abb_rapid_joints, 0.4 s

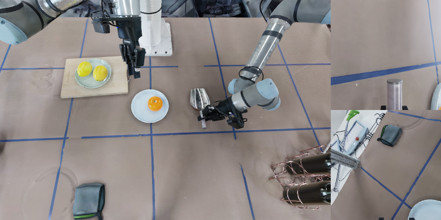R joints 25 -45 117 -108 72 131, 478 -56 315, 60 2 -80, -68 -51 -52, 38. L joints -45 -122 -54 -182 -130 -83, 549 232 42, 7 -67 -74, -8 -75 66, 24. Camera 853 4 825, -42 7 -91, 6 100 5
T_ROB_R: MoveAbsJ [24.5,-44.9,116.6,-108.4,71.7,130.8], vmax, fine, tool0;
T_ROB_R: g_MoveTo 38.0;
T_ROB_L: MoveAbsJ [-45.4,-122.0,-53.5,-181.9,-129.6,-82.6], vmax, fine, tool0;
T_ROB_L: g_MoveTo 23.7;

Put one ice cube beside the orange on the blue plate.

T_ROB_R: MoveAbsJ [25.3,-45.1,118.2,-111.2,70.9,133.8], vmax, fine, tool0;
T_ROB_R: g_MoveTo 38.1;
T_ROB_L: MoveAbsJ [-46.3,-120.7,-55.8,-180.9,-130.4,-82.6], vmax, fine, tool0;
T_ROB_L: g_MoveTo 38.3;
